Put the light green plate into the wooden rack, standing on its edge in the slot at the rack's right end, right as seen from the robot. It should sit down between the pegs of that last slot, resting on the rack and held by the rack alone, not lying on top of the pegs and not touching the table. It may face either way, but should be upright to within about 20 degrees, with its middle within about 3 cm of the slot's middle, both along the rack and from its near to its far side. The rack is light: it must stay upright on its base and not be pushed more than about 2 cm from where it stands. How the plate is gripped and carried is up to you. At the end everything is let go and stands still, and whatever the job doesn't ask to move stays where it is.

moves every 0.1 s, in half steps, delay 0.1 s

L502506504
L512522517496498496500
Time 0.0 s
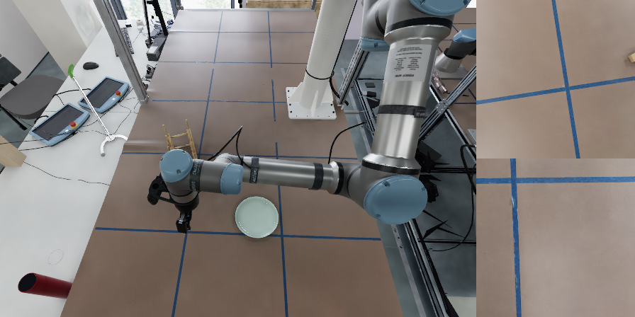C555 R502717749508600503506496600088 L454697325494600498519503598088

L526546536491494493500
L542572558485490488500
L562598580478486484500
L583618600472484483500
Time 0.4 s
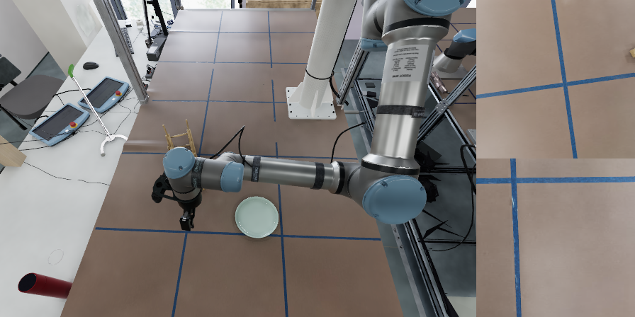C555 R502717749508600503506496600088 L457703330498600494517506598088

L604632614468482483500
L623638622463480488500
L640638626461482490500
L652630627459482496500
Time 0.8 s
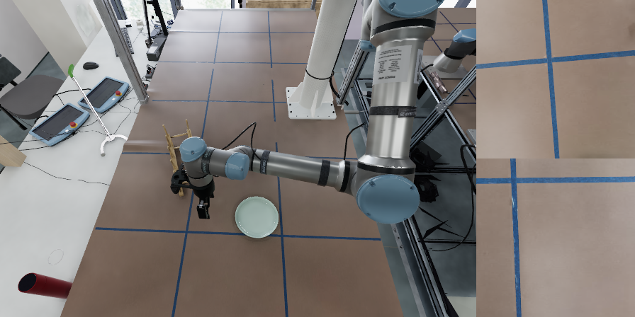C555 R502717749508600503506496600088 L470720344506598480510519598088

L660618626462484500500
L663604620464486506500
L660588612469490509500
L653572603473492513500
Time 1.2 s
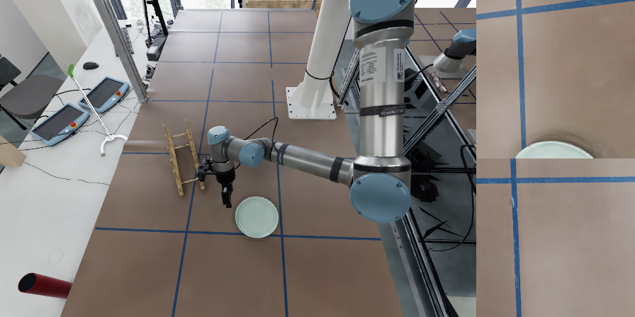C555 R502717749508600503506496600088 L489734359508593465504535594088

L640556592477494514500
L623542578483496514500
L599530564487496513500
L573518547491498509500
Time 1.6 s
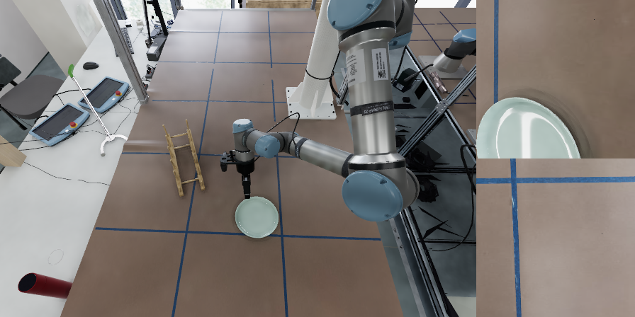C555 R502717749508600503506496600088 L505741369504590456499544590088

L545510530495498507500
L526506517
L513502509
L506500503
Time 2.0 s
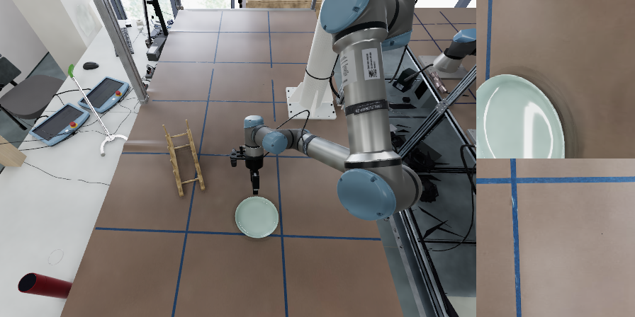C555 R502717749508600503506496600088 L511742373502589455497545589088

hold
hold
hold
hold
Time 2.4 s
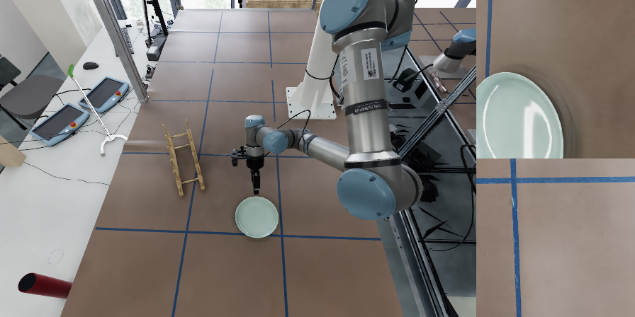C555 R502717749508600503506496600088 L511742373502589454497546589088

hold
L501510492500500500460
L501520486500500500460
L502528478500500500460
L502532476
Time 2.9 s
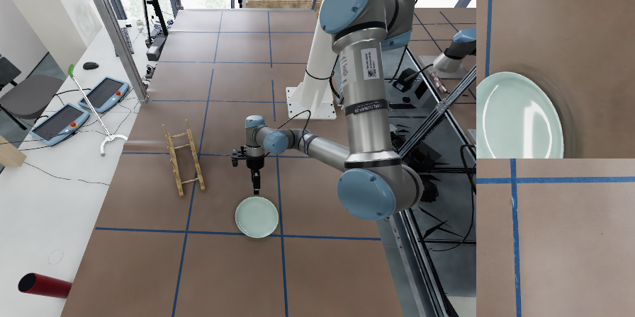C555 R502717749508600503506496600088 L511743372501589455497545589080

L501536474500500500460
L500538476500500500471
L500532480500500500481
L500530482500500500477
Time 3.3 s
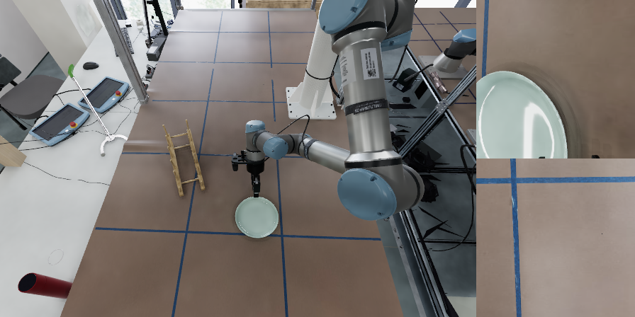C555 R502717749508600503506496600088 L511747369501589455497545589033

L500530484500500500491
L501526486500500500490
L501524488500500500490
L499518490500500500486
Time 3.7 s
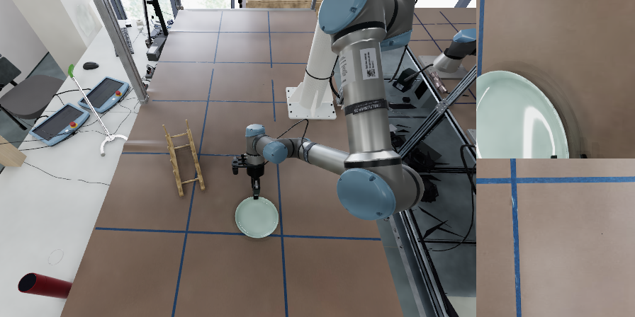C555 R502717749508600503506496600088 L511750368501589455497545589025

L499512492500500500486
L500508496500500500481
L500506498500500500482
L500506498500500500489
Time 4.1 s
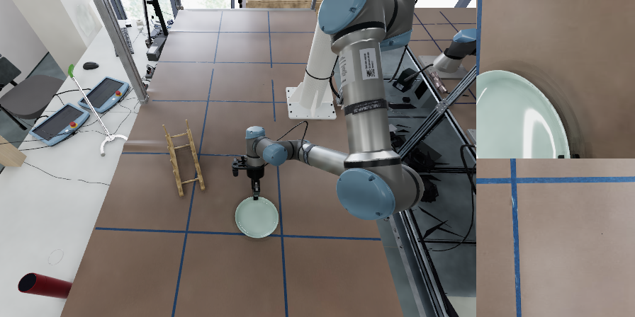C555 R502717749508600503506496600088 L511752367501589455497545589010

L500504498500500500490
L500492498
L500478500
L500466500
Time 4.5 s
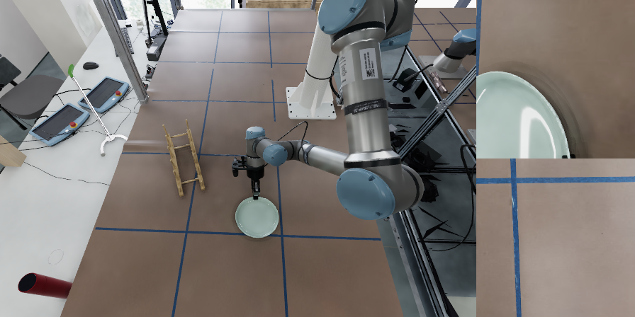C555 R502717749508600503506496600088 L511752367501589455497545589003

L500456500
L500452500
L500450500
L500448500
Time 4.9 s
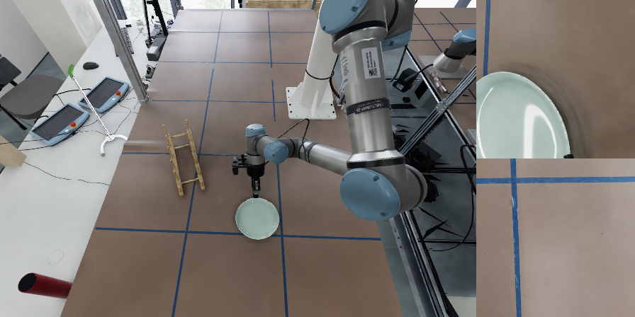C555 R502717749508600503506496600088 L511748367501589454497546589000

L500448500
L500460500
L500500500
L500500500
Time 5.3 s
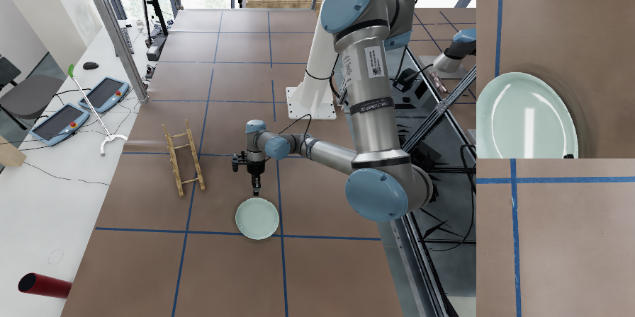C555 R502717749508600503506496600088 L511742367501589454497546589000

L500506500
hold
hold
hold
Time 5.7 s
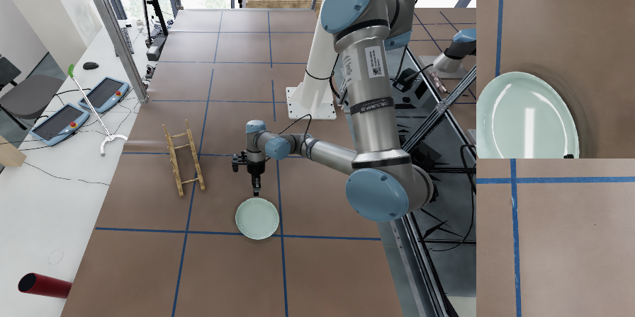C555 R502717749508600503506496600088 L511742366501589454497546589000

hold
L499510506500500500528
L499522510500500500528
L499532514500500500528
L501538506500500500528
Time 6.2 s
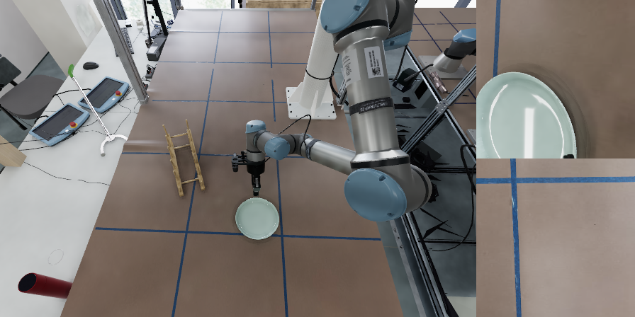C555 R502717749508600503506496600088 L511744367501589455497545589016

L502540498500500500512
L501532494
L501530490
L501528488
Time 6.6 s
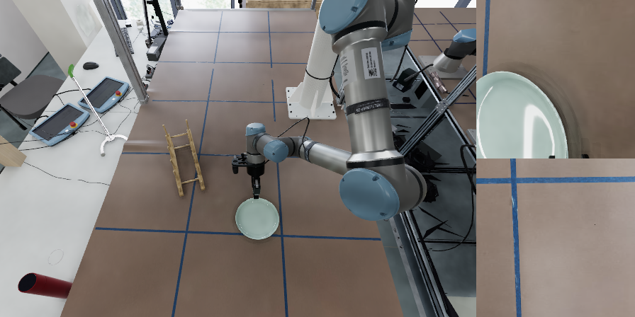C555 R502717749508600503506496600088 L512748367501589455497545589028

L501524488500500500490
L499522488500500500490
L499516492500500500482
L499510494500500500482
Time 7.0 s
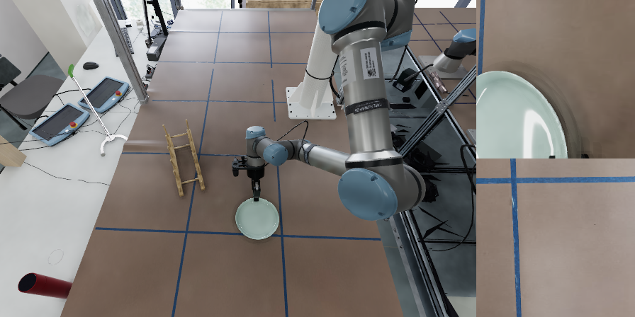C555 R502717749508600503506496600088 L512751366501589455497545589024

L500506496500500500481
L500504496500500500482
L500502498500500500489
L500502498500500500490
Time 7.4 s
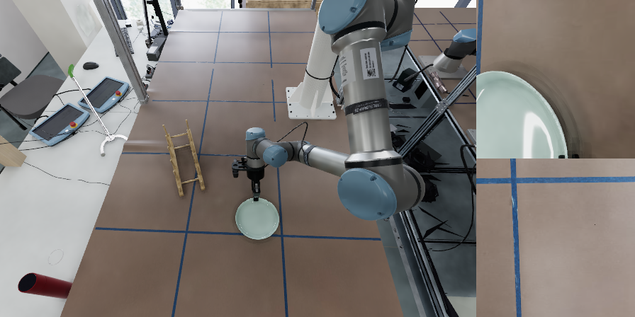C555 R502717749508600503506496600088 L511752366501589455497545589003

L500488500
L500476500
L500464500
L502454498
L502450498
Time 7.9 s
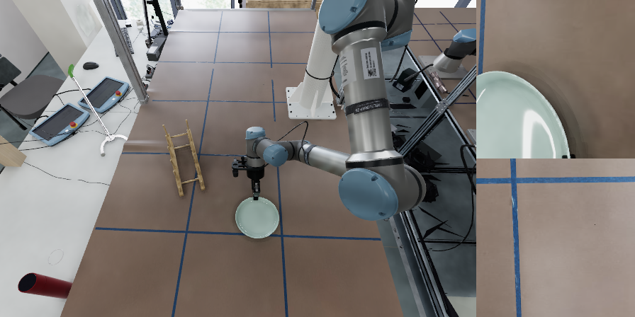C555 R502717749508600503506496600088 L511750366501589455497545589003

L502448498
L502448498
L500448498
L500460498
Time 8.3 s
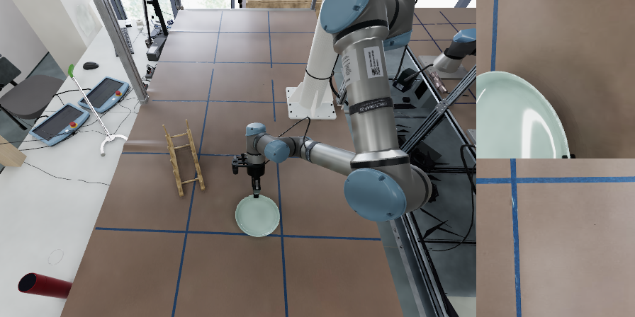C555 R502717749508600503506496600088 L511745366501589455497545589003

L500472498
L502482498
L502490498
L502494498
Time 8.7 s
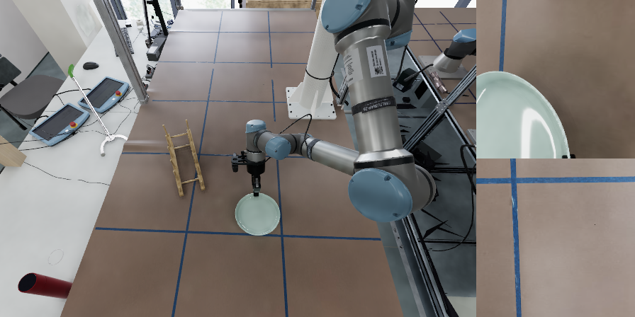C555 R502717749508600503506496600088 L511741366501589455497545589003

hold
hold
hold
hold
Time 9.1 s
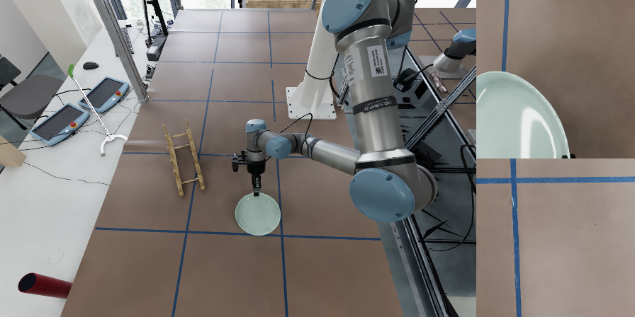C555 R502717749508600503506496600088 L512740365501589455497545589003

hold
L493502507502500502497
L477496527511500505497
L451488553523500512497
L420474587538500520497
L389452618553502529497
L364424643566506535497
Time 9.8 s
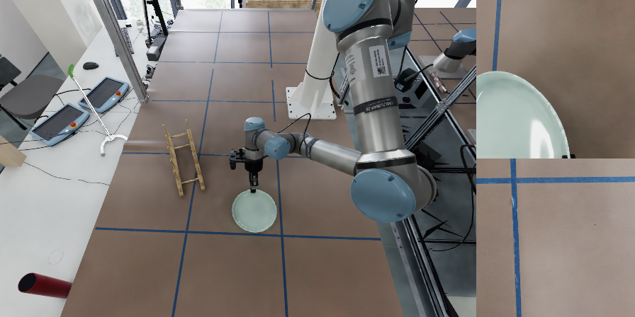C555 R502717749508600503506496600088 L505738372496593465495535593003

L344390661575510541497
L334354670581514546497
L371376632562512538497
L374350627562516540497
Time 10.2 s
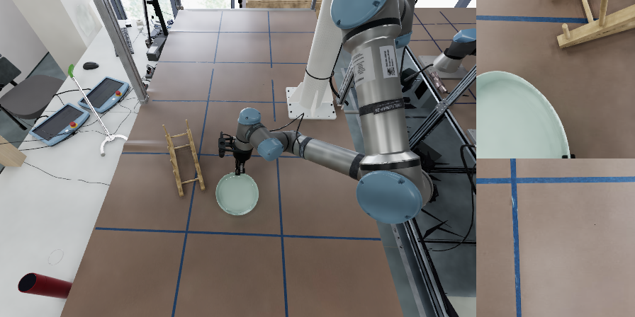C555 R502717749508600503506496600088 L487726391479598495495504600003

L382326621563522544497
L386298620565526548497
L413334591550522539497
L426326582548524539497
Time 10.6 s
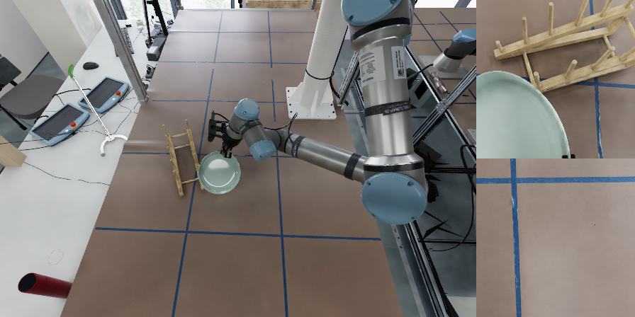C555 R502717749508600503506496600088 L475708404465592519504481598003

L443326570542526538497
L454328561540526538497
L465342552534524535497
L478376536525520528497
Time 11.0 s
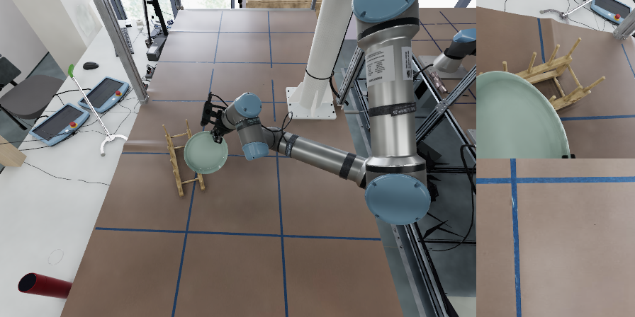C555 R502717749508600503506496600088 L467688413454580539518465592003

L486418524516514518497
L491452513509508511497
L495474507505504506497
L496488504
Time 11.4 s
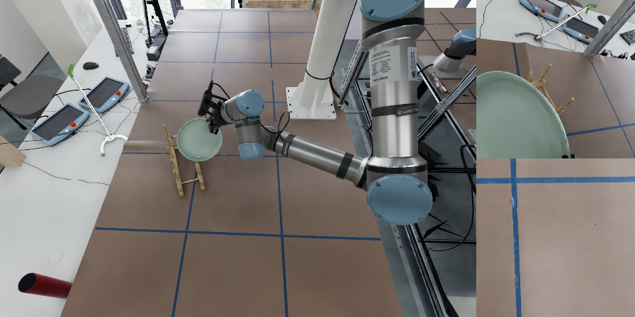C555 R502717749508600503506496600088 L465676417450572549527460587003

L498494502
L498496502
hold
L483500512504502504497
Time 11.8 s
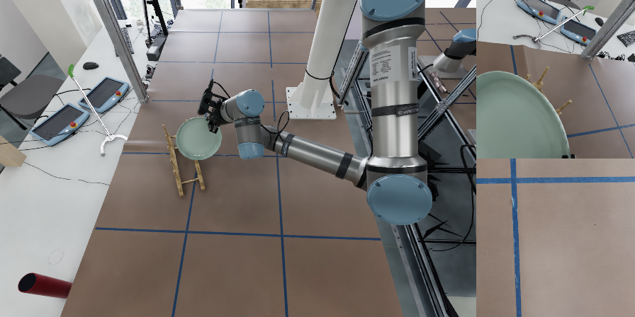C555 R502717749508600503506496600088 L464675417450571549528459587003

L442502546513504511497
L391502594526510519497
L346498646539514528497
L324488687549518531497
L361488655541514526497
